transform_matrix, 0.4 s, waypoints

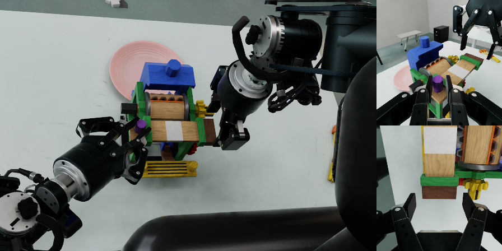R 315 -77 220, 0 1 -100, 100 -2 0, 67. L 312 67 224, 64 -72 -28, -75 -66 -1, 25. Camera 3 203 857, 42 -30 -85, -15 -95 27
right matrix: 0.023 1.000 0.000 0.315 1.000 -0.023 0.006 -0.077 0.006 0.000 -1.000 0.220; gripper: 0.067
left matrix: 0.174 -0.749 0.640 0.312 -0.214 -0.663 -0.717 0.067 0.961 -0.012 -0.276 0.224; gripper: 0.025

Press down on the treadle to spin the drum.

right matrix: 0.026 1.000 0.000 0.315 1.000 -0.026 -0.001 -0.078 -0.001 0.001 -1.000 0.242; gripper: 0.068
left matrix: 0.174 -0.744 0.646 0.297 -0.212 -0.669 -0.713 0.087 0.962 -0.013 -0.274 0.232; gripper: 0.024
